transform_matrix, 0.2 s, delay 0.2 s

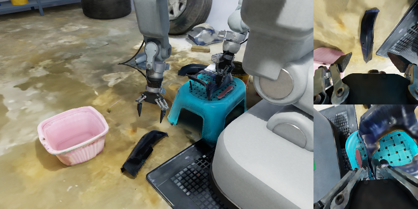R 238 -81 216, -5 37 -93, 99 -13 -10, 11. L 314 273 152, -15 28 -95, -94 -35 4, 101. Camera -265 746 778, 61 -54 -59, -66 -75 0
right matrix: 0.161 0.986 -0.046 0.238 0.920 -0.133 0.368 -0.081 0.357 -0.101 -0.929 0.216; gripper: 0.011
left matrix: 0.320 -0.936 -0.148 0.314 -0.893 -0.350 0.283 0.273 -0.317 0.042 -0.948 0.152; gripper: 0.101

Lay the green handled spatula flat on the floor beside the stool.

right matrix: 0.155 0.987 -0.043 0.241 0.921 -0.129 0.368 -0.080 0.358 -0.096 -0.929 0.217; gripper: 0.044
left matrix: 0.320 -0.936 -0.149 0.314 -0.893 -0.350 0.283 0.273 -0.317 0.042 -0.948 0.152
